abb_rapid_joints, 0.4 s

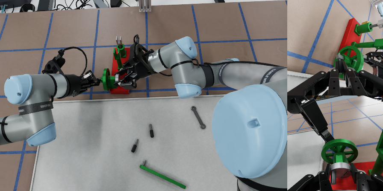R joints 102 -48 99 -155 -35 -63, 574 117 68, -4 83 -56, 99 -5 -15, 46. L joints -80 -108 -132 -3 58 -25, 554 198 86, 47 -45 -76, 31 -73 62, 12. Camera 176 -4 792, 41 2 -91, -2 -100 -4
T_ROB_R: MoveAbsJ [102.4,-48.3,99.1,-155.2,-34.8,-63.3], vmax, fine, tool0;
T_ROB_R: g_MoveTo 46.5;
T_ROB_L: MoveAbsJ [-79.5,-107.8,-132.4,-2.7,58.0,-25.2], vmax, fine, tool0;
T_ROB_L: g_MoveTo 11.8;

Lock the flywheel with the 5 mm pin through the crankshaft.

T_ROB_R: g_MoveTo 6.3;
T_ROB_L: MoveAbsJ [-79.7,-108.7,-131.7,-2.3,58.2,-25.4], vmax, fine, tool0;
T_ROB_L: g_MoveTo 0.2;
